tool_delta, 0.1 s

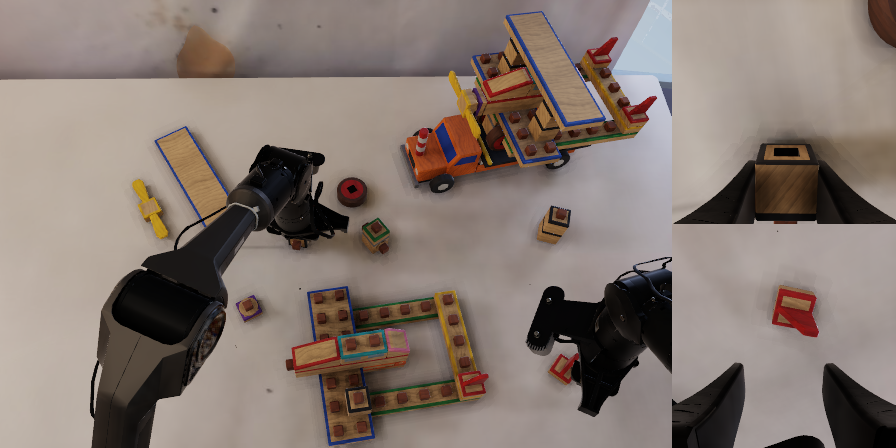R 335 751 199, 14 99 -2, 45 -5 89, 45. L -62 817 434, 3 99 15, 98 0 -19, 31. Camera 845, 0 88 48, 100 0 0

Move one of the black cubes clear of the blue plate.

R513513509507516526501 L505495499501502498470
